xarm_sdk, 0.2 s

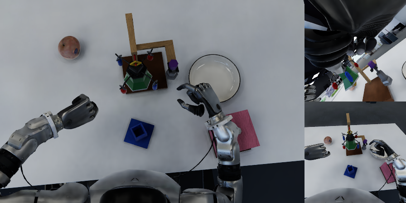R 289 -117 199, 22 89 -40, -87 -1 -50, 25, tips -12 -78 136, -11 -115 134, 0 -77 86, 15 -79 83, 27 -83 74. L 272 156 170, 62 5 -78, 12 -99 3, 28, tips 0 76 133, -3 118 132, 6 81 80, 21 84 75, 35 84 71. Camera 69 -38 956, 26 0 -97, -1 -100 0
right.set_servo_cartesian([289.4, -117.5, 198.5, -128.9, 50.0, -45.9])
right.set_gripper_position(233)
right.move_thumb(-11.9, -77.8, 135.9)
right.move_index(-11.5, -114.9, 134.4)
right.move_middle(0.3, -76.6, 86.0)
right.move_ring(15.1, -79.3, 82.6)
right.move_little(27.1, -83.1, 73.7)
left.set_servo_cartesian([271.8, 155.6, 170.1, 177.7, -38.8, 8.2])
left.set_gripper_position(260)
left.move_thumb(-0.3, 76.5, 132.7)
left.move_index(-2.7, 117.5, 131.7)
left.move_middle(6.2, 80.6, 79.5)
left.move_ring(20.6, 83.5, 75.3)
left.move_little(35.4, 83.9, 70.8)

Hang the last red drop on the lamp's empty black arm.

right.set_servo_cartesian([289.3, -117.4, 198.6, -128.8, 50.0, -45.9])
right.set_gripper_position(273)
right.move_thumb(-11.6, -78.6, 135.6)
right.move_index(-11.4, -114.8, 134.3)
left.set_servo_cartesian([270.6, 159.7, 166.9, 178.1, -38.2, 8.3])
left.set_gripper_position(304)
left.move_thumb(-0.2, 76.8, 132.5)
left.move_index(-2.6, 117.1, 131.6)
left.move_middle(6.1, 80.7, 79.2)
left.move_ring(20.6, 83.5, 75.5)
